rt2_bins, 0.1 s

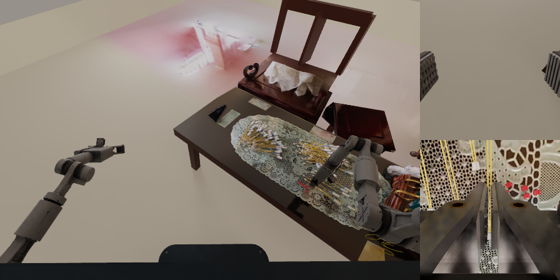R 476 -474 37, 0 1 -100, -68 73 1, 2. L 600 452 177, 72 3 -69, 1 -100 -2, 81. Base. Camera 64 2 912, 61 1 -79, 0 -100 -1

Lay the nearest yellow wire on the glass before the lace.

0 128 128 128 128 128 128 248 128 128 128 128 128 128 0 128 128 128
